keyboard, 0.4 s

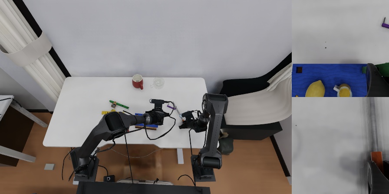R 272 1076 443, -19 86 47, 93 0 37, 11. L 67 931 457, 6 82 57, 100 0 -10, 12. Camera 1090, -1 85 52, 100 1 0

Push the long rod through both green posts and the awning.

R> x11 L> f8 x2
